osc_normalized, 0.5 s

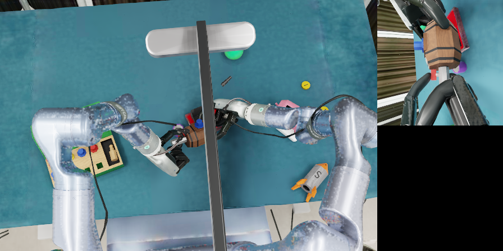R 380 -61 100, -49 82 -29, 85 38 -37, 63, tips -13 87 128, -24 138 147, -25 78 85, -39 80 71, -56 81 63. L 359 12 119, 80 -28 -53, -53 5 -84, 30, tips 31 92 121, 54 121 140, 40 78 77, 54 79 64, 69 81 54. Camera -60 29 1331, 35 -3 -94, -9 -100 0

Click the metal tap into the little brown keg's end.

[0.004, 0.005, 0.003, 0.003, 0.000, -0.001, 0.69, 0.000, 0.000, 0.000, 0.000, 0.000, 0.000, 0.000, 0.000, 0.000, 0.000, 0.000, 0.000, 0.000, 0.000, 0.000, -0.018, 0.013, 0.015, 0.006, 0.000, 0.000, 0.04, 0.008, -0.013, 0.017, 0.001, 0.035, 0.006, 0.000, 0.000, 0.000, 0.000, 0.000, 0.000, 0.000, 0.000, 0.000]
